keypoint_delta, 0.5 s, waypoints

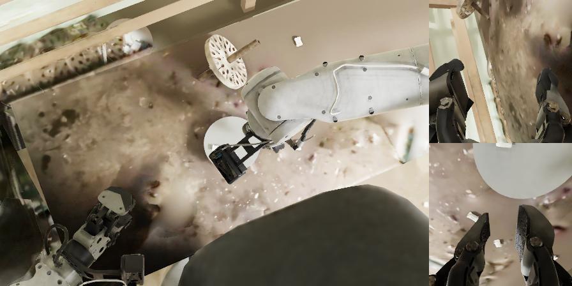R 97 896 186, 0 100 0, -59 0 80, 28. L -171 854 41, 55 43 72, -9 89 -46, 74. Camera 981, 0 98 19, 100 0 0

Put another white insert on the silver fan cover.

R619530575516499502487499498 L500500500499504498500496502
